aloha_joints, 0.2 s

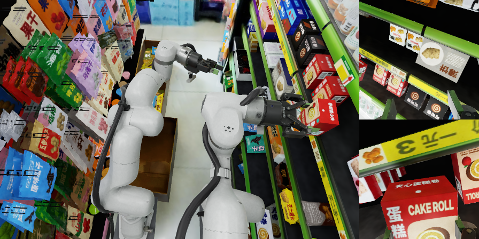R joints -13 -64 17 -143 -75 87 -89, 187 -418 66, -11 -99 -1, 98 -11 15, 73. L joints -8 40 -5 -66 -82 75 -99, 591 -187 -154, -48 -88 0, 79 -43 -44, 72. Camera -170 -12 615, 52 1 -85, 4 -100 1
[-0.145, 0.698, -0.084, -1.145, -1.437, 1.312, -1.725, 0.82, -0.227, -1.110, 0.288, -2.501, -1.311, 1.511, -1.559, 0.83]

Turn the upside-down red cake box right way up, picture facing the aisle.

[-0.145, 0.698, -0.084, -1.145, -1.437, 1.312, -1.725, 0.82, -0.259, -1.122, 0.298, -2.507, -1.297, 1.541, -1.125, 0.37]
